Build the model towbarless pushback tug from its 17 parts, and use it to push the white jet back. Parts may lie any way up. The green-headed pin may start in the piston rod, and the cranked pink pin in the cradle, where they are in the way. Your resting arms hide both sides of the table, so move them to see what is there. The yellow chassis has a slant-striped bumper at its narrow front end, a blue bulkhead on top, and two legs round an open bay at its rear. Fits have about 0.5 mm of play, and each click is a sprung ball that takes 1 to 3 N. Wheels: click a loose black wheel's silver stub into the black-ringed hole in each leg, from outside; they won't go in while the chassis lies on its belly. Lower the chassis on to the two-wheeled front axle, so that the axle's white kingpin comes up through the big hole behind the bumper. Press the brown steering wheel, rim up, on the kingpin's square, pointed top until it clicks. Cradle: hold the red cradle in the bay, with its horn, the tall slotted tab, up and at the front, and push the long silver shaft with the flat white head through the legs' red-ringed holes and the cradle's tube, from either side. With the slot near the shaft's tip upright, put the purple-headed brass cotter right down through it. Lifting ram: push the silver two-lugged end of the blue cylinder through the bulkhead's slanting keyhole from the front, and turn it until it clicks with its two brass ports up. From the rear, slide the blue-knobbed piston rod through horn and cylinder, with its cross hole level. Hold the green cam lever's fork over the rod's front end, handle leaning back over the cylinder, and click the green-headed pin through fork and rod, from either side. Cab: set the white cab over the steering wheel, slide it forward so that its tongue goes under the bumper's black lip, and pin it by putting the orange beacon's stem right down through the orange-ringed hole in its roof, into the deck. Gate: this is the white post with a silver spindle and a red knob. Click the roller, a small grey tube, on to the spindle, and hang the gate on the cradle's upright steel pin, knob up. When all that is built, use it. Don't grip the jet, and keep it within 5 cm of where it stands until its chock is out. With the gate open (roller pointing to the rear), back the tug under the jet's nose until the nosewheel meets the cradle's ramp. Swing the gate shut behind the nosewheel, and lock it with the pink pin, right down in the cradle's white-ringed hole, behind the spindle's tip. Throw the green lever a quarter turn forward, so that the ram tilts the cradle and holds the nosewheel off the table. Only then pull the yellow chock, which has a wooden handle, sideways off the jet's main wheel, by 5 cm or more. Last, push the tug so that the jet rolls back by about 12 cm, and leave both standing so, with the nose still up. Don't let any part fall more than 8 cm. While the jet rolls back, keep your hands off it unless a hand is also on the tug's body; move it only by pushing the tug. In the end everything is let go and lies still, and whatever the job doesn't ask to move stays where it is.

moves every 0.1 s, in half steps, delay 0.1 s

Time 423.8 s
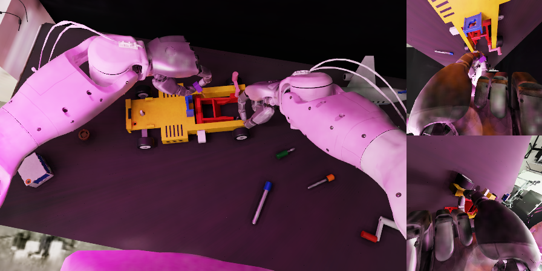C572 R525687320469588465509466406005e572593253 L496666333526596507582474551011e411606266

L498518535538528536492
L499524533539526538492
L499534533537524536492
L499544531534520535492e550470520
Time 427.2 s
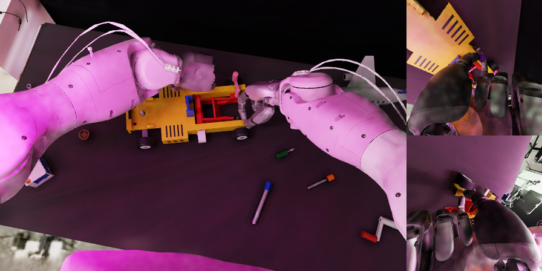C572 R525687320469588465509466406005e572593253 L495682343494591542597496522011e427597274

R500502498
hold
R502502500
R502504500
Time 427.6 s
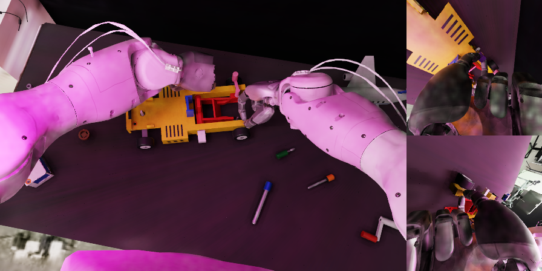C572 R525687320469588465509466406004e572593253 L495682343494591542597496523011e427596274

R500502498
hold
hold
R502500498
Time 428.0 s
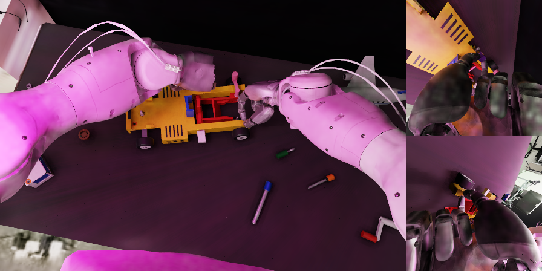C572 R524687320469588465509466406004e572593253 L495682343494591542597495523011e427596274

hold
L498500500500504502492
R502502500 L498504500
L498506500e515484506
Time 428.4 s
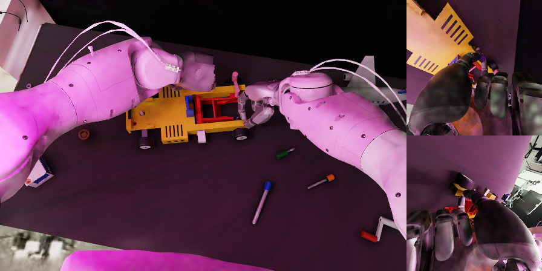C572 R525687320469589465509466406004e572593253 L495682343495590542598496521011e428596274

L500508500e517482505
L500504502
L500506500
R502502498 L498508500
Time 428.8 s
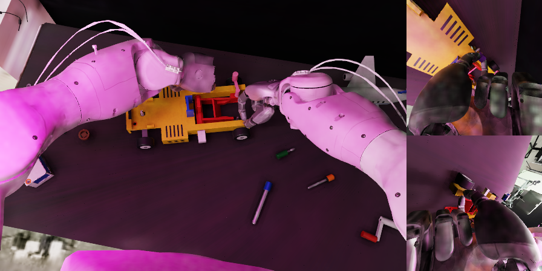C572 R525687320469588465509466406004e572593253 L495684343495590542598496521011e430594274

R502504498 L498508500
L498508500e511494502
L498508500e512492502
R502502498 L500504500
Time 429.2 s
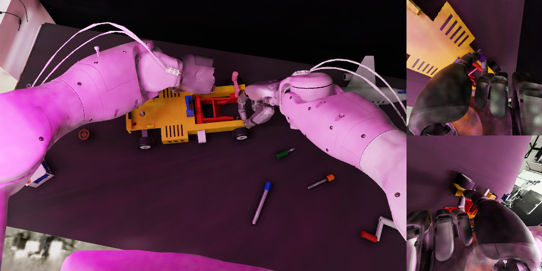C572 R525687320469588465509466406004e572593253 L495686343495591542598496521011e432594274

R502500498 L500506500
L500506500
L498508500
L498508500
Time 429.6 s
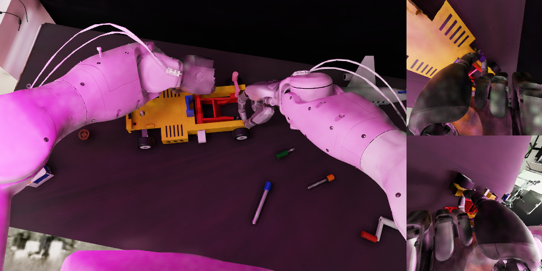C572 R525687320469588465509467406004e572593253 L495687343495590542598496521011e433595274

R502502500 L498508500
R502502500 L498506500
R500502498 L500500500
hold
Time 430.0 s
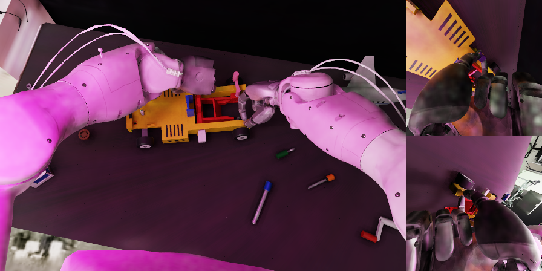C572 R525687320469588465509466406004e572593253 L495687344495590543598496521011e433595274

L500500498
L500500498
hold
hold
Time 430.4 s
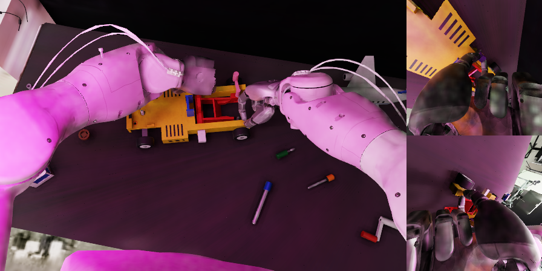C572 R525687320469588465509466406004e572593253 L495687343495590542598496521011e433595274

L498500500500500498526
L498500500500500498526
L500500500500500500519
hold
hold
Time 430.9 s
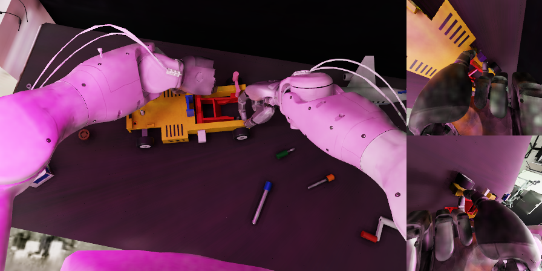C572 R525687320469588465509466406004e572593253 L495687343495590542598496521032e432595274

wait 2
L499490496
L501480492
L500468488
L499458482
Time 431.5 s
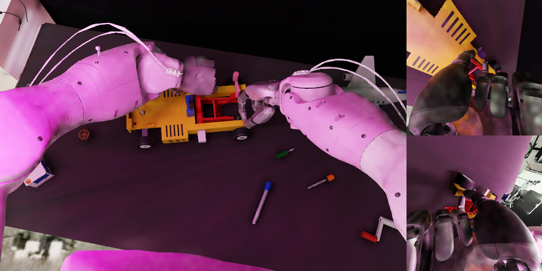C572 R525687320469588465509466406004e572593253 L496683341495591542598496521032e430592275

L498466488
L499478494
L499490496
hold
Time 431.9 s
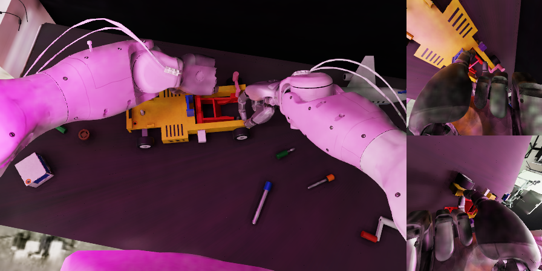C572 R525687320469588465509466406004e572593253 L495678339495591542598495521032e427587275

R500504498
hold
R502502498
hold
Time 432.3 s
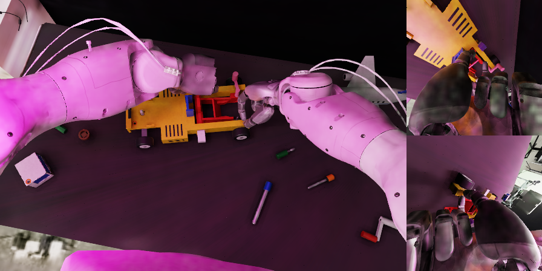C572 R525687320469588465509467406004e572593253 L495678339495590542598495521032e426587275

R502500498
hold
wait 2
R502502500 L492486512504488501500
L482470523506476501500
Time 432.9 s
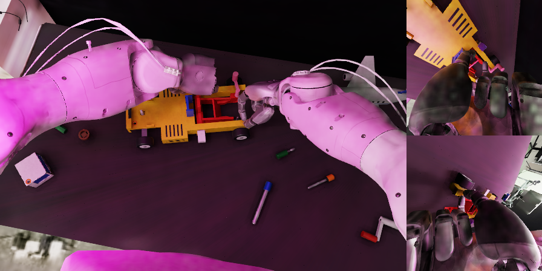C572 R525687320469588465509466406004e572593253 L495677340493590543597496525032e426586275

L460478541511458502505
R500502498 L442494554515444506505
L425510549520442511500
L414522541521444515500
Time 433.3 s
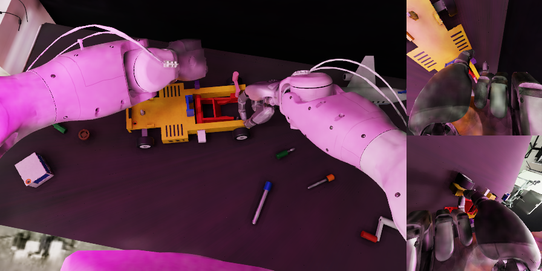C572 R525687320469588465509466406004e572593253 L483675351472584547581495558036e423585274

R502504498 L402532531521446519500
L397536525524448522500
R502502498 L397546513525452526500
L397552503523456527500
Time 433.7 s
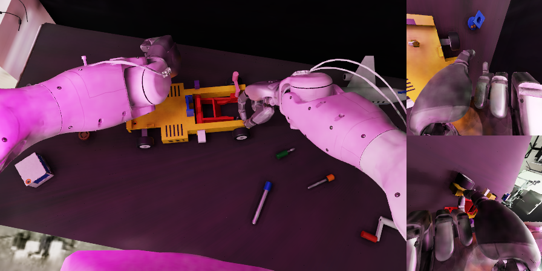C572 R525687320469588465509466406004e572593253 L460682357441567544554492584036e424592274

R502500498 L430550495515472520500
L463544494508486511500
L487524496503494504500
R500502500 L498508498
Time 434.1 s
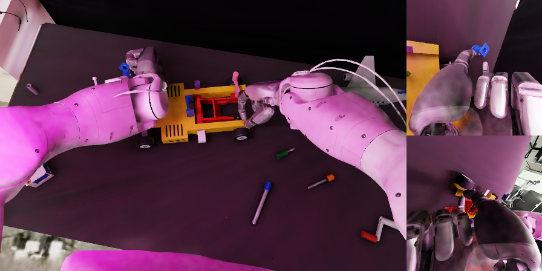C572 R525687320469588465509466406004e572593253 L450690357429558540542490590036e427600273

hold
hold
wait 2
L494508501
L487514504
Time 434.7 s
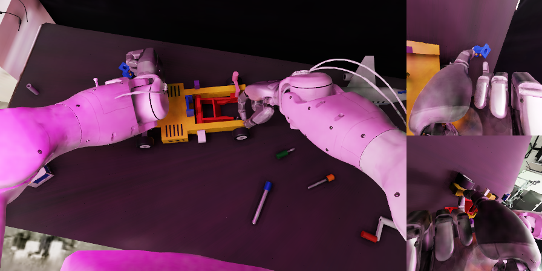C572 R525687320469588465509466406004e572593253 L449691357429558539542490590036e427601272

L479522510500498500500
L476524512
L483520509500500500496
L489512506
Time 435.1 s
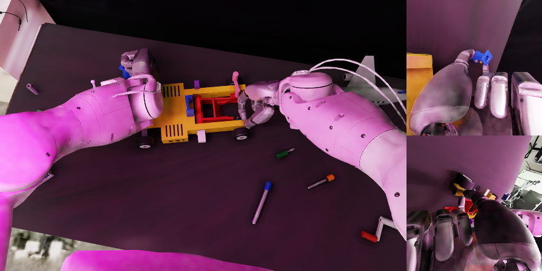C572 R525687320469588465509466406004e572593253 L445695359428558539541490591036e428604272

L496508503500500500486
R502500498 L500504500500500500488e495514495
L504502499500500500475e493512495
L498502498500500500481
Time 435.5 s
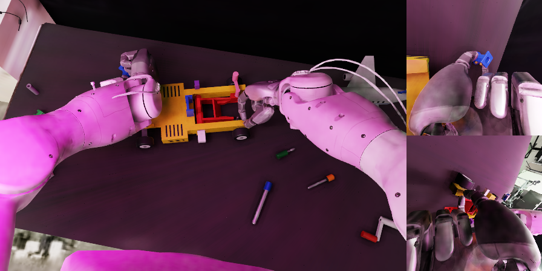C572 R525687320469588465509466406004e572593253 L445695360428558539541489591018e428606271

L500502498500500500484
R502502500 L500502498500500500484
L500502498498500500484
R500502498
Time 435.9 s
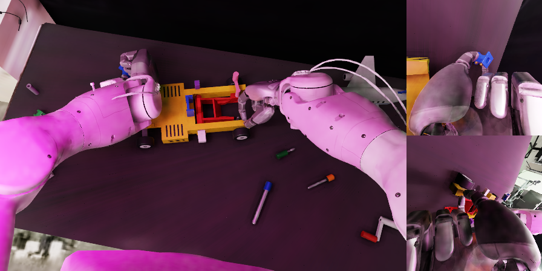C572 R525687320469588465509466406004e572593253 L444695360428558539541489591018e428607271

hold
R500504498
hold
R502502498
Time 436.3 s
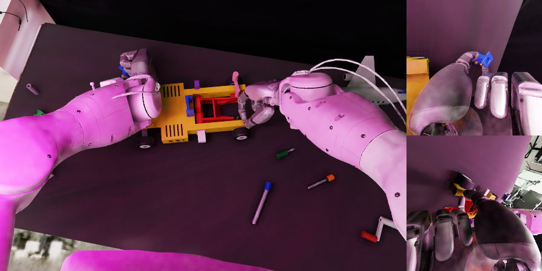C572 R525687320469588465509466406004e572593253 L444695360428558539541490591018e428607271

R502500498
hold
hold
hold
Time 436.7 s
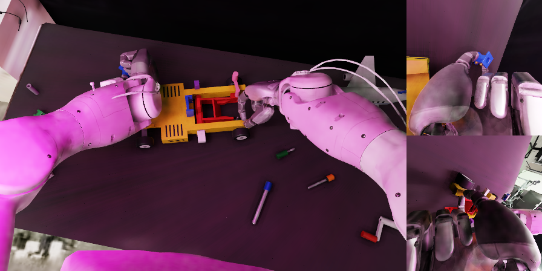C572 R525687320469588465509466406004e573592253 L444696360428558539541490591018e427605271

R502486500 L505480495497496494490
R502470500 L509458490492490489490
R497448507502512500500 L518432485484480476490
R494436511504524501500 L530424475476472464490
R496460515506536501500 L532430474475468462490
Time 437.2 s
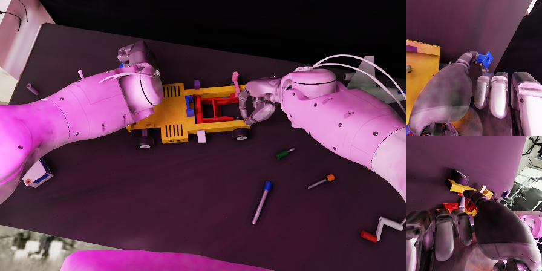C572 R524678321465589471497468405004e577587251 L450683354438576517523498597018e420597272

R500488512504548501500 L532446472473468462490
R504512497498550500500 L534456470473468460490
R508528488496550499500 L532464472473468460490
R506540489496532501500 L532472472473468460490
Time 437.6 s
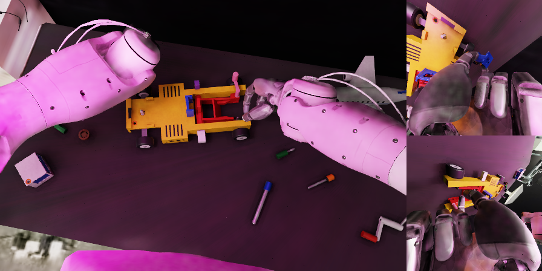C572 R525680321458589483466467412004e581587249 L457674348460591490503513599018e416594272

R505544493496514501500 L534478470473468460490
R502532498 L532484470473468462490
R498518500 L532490470473468462490
R498506502 L532496470473468460490
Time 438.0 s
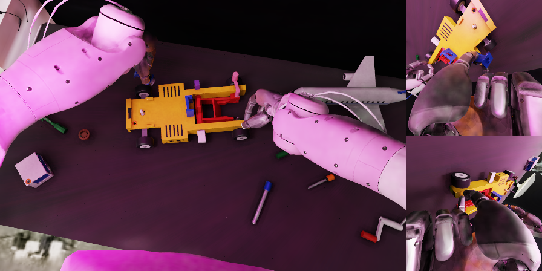C572 R525687320457589484461466415004e580590249 L467671340499592462485538591018e413596270

L530502471473468460490
L530510471471468462490
L529516469471466462490
L531528468473468462490e488520490
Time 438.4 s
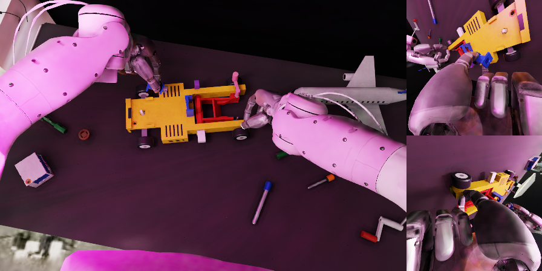C572 R525687320457589484461466415004e580591249 L473672334532579448480559578018e411601268

L530538471473468462490e490520489
L523546478479474469490
L517558479482480477490
L516540487489488486490
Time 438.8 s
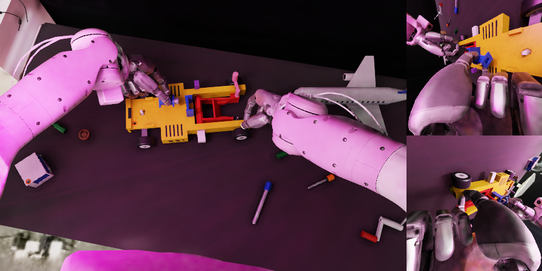C572 R525687320457589484461466415004e580591249 L479681329560559446482576563018e410606266

L513520496497496494490
L508506501
Re494492503 Le503490506
Re494492503 Le501490504
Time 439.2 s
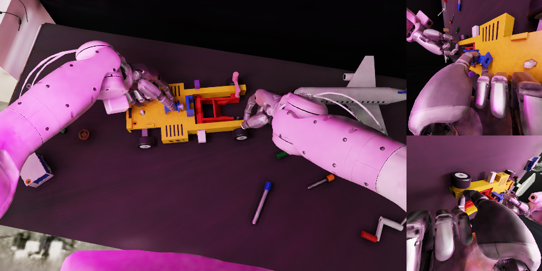C572 R526687320457589484461466415004e580591249 L481684328563556446484577561018e412609266

hold
hold
hold
R500504500
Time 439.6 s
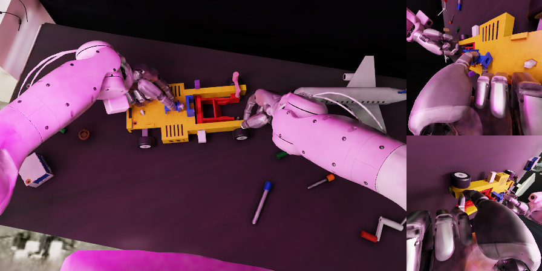C572 R525687320457589484461466415004e580590249 L481684329562556446483577562018e412608266

hold
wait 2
R500506498
R500504498
hold
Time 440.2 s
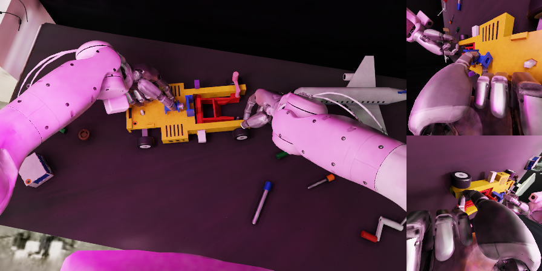C572 R525687320456589485461466415004e579590250 L480684329562557446483577562018e412608266

hold
R500502498
R500500498
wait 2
R500502498
hold
R500502498 L504498499504498501490
R500502498 L510498498510496500490
R500504498 L506498499506496499490
R500504498
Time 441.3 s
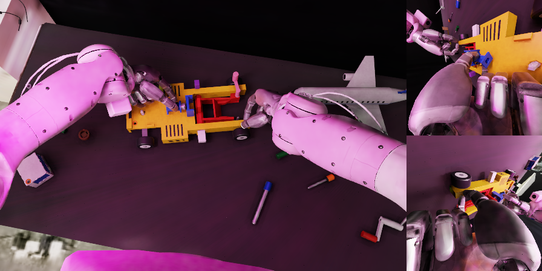C572 R525687320456589485461466415004e579590250 L482683328563559449482575564018e410608265

hold
R502502498
R502500498
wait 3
R502502500 L500500502
R502504500 L500498502
R502504498
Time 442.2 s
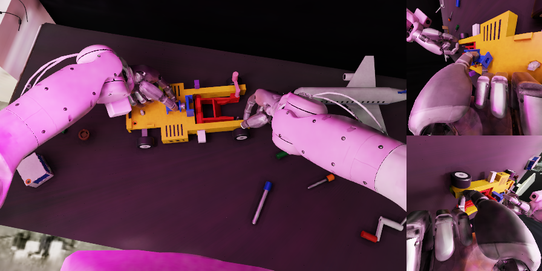C572 R525687320456589485461466415004e579590250 L482683328563559450482575564018e410608265

hold
R502502498
hold
R502502498 L502500502
hold
L506500501
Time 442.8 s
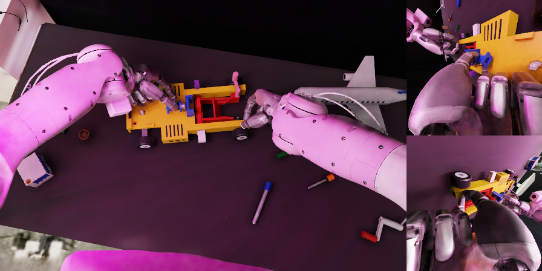C572 R525687320456589485461466415004e579590250 L482683329563559450482575564018e410608265

L508500501
L508500501
L506500501e505488507
L509500503e508486509
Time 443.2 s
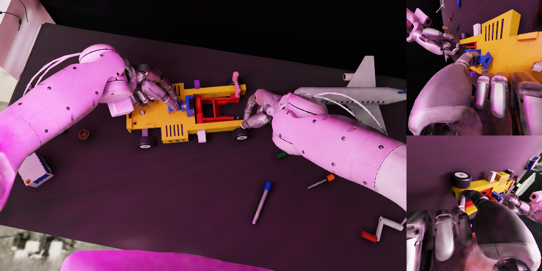C572 R525687320456589485461466415004e579590250 L483683328563559450482575564018e411607266

L509498503
L509498503
L511498502
R498500498 L500500500
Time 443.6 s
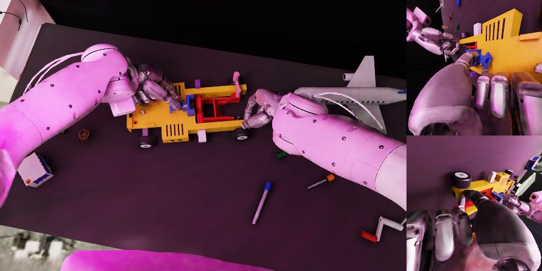C572 R526687320457589485460466415004e579590250 L484683329563559450481575564018e412606267

L500500500
R498500498
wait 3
L502498500502500498490
R500502498 L502496502503500495490
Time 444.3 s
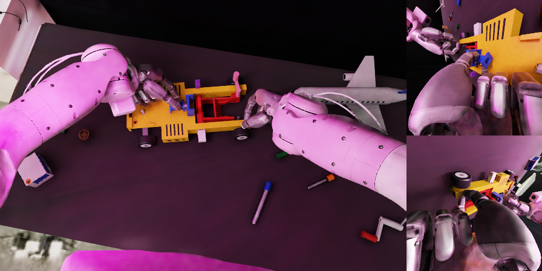C572 R526687320457589485461466415004e579590250 L484683329564559450482574564018e412606267

L500498500
hold
hold
L502500500
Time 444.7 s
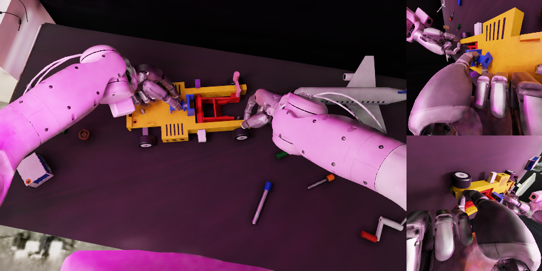C572 R526687320457589485461466415004e579590250 L484683329564558451483574565018e411606267

hold
R500502498 L500500502e505488507
Le505486507
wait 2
R498502498 L500500500
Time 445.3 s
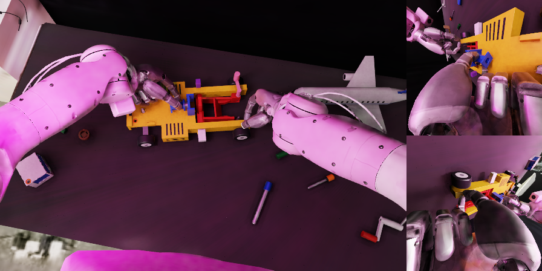C572 R526687320457589485461466415004e579590250 L484683329565558451483574565018e412605267

hold
hold
L500498498
L500500498
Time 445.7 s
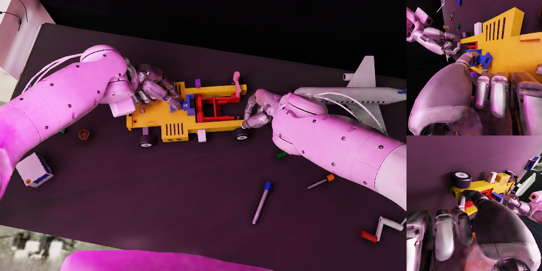C572 R526687320457589485461466415004e579590250 L484683329564558451483574565018e412604267

hold
L500500500
Le505490505
Le505490505
hold
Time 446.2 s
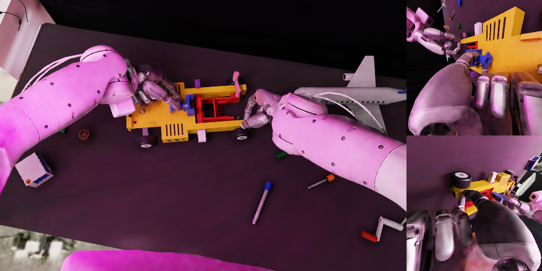C572 R525687320457589485461466415004e579590250 L484683329565558450483574565018e412603268

L500502502
hold
hold
hold
